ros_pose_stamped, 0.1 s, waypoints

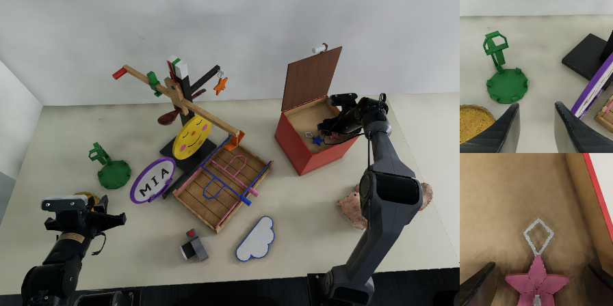R 477 -402 143, 34 0 -94, 2 -100 1, 67. L 226 296 270, 83 1 -56, 0 -100 -1, 24. Camera -3 4 895, 48 -5 -88, -7 -100 2
right_pose: {position: {x: 0.4769, y: -0.4020, z: 0.1432}, orientation: {x: 0.985, y: 0.011, z: 0.175, w: 0.002}}
right_gripper: {position: 0.0672}
left_pose: {position: {x: 0.2262, y: 0.2962, z: 0.2698}, orientation: {x: -0.884, y: 0.001, z: -0.467, w: 0.005}}
left_gripper: {position: 0.0241}

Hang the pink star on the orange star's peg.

right_pose: {position: {x: 0.4764, y: -0.3991, z: 0.1412}, orientation: {x: 0.985, y: 0.012, z: 0.172, w: 0.000}}
right_gripper: {position: 0.0380}
left_pose: {position: {x: 0.2263, y: 0.2952, z: 0.2700}, orientation: {x: -0.885, y: 0.003, z: -0.466, w: 0.010}}
left_gripper: {position: 0.0238}
